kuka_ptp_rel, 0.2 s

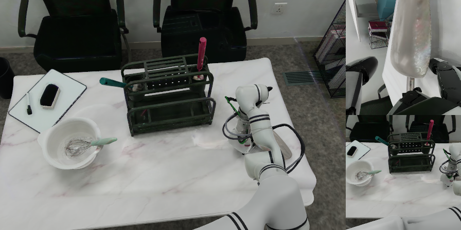R joints 38 -63 -86 64 19 -114 -131, 80 -398 60, -33 -80 -49, 19 45 -87, 79, tips 38 42 159, 37 145 171, 8 89 98, -11 88 90, -30 88 85. Camera 135 215 1081, 25 -45 -86, -88 -48 0

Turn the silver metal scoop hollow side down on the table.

PTP_REL {A1 2.16, A2 0.47, A3 0.40, A4 -2.99, A5 1.84, A6 -1.65, A7 -0.84}
GRIP(98.0)
SET_thumb({thumb_x 0.9, thumb_y -4.1, thumb_z -0.6})
SET_index({index_x 1.2, index_y 4.8, index_z -0.3})
